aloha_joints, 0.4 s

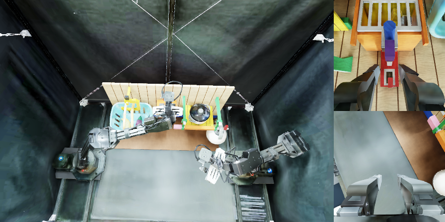R joints 23 -27 16 158 -80 -131, -43 -177 302, 21 45 -87, 90 -43 0, 29. L joints 13 28 -40 50 87 -73, 277 0 298, 79 2 -61, -1 100 1, 30. Camera -216 12 1228, 44 -1 -90, 2 -100 2
[0.234, 0.496, -0.697, 0.876, 1.521, -1.280, 0.47, 0.396, -0.466, 0.280, 2.753, -1.399, -2.285, 0.46]

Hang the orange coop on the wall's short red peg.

[0.143, 0.389, -0.648, 0.853, 1.581, -1.202, 0.48, 0.396, -0.466, 0.280, 2.753, -1.399, -2.285, 0.47]
